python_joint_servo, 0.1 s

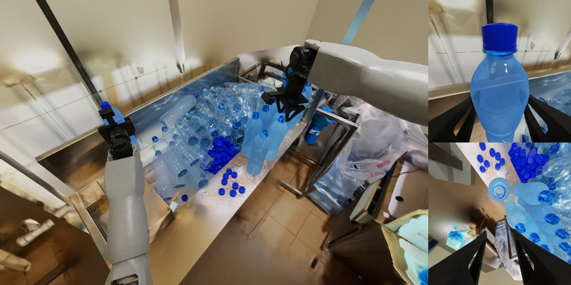R joints -90 -44 91 81 0 -26 88, 681 -213 355, 0 -1 -100, 98 21 0, 51. L joints 14 4 14 -94 5 25 -18, 717 468 294, 85 50 -12, 51 -86 4, 72. Torso joints -80. Base. Head 0 49. Camera 158 61 775, 67 -1 -74, -1 -100 0
right.servo_j([-1.563, -0.760, 1.595, 1.417, 0.006, -0.448, 1.542])
right.gripper.move(0.051)
left.servo_j([0.241, 0.078, 0.245, -1.642, 0.093, 0.431, -0.312])
left.gripper.move(0.072)
torso.move(-0.080)
base.move(0.000, 0.000, 0.000)
head.move(0.000, 0.849)

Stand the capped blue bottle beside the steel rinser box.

right.gripper.move(0.052)
left.servo_j([0.227, 0.078, 0.247, -1.603, 0.093, 0.382, -0.311])
left.gripper.move(0.032)
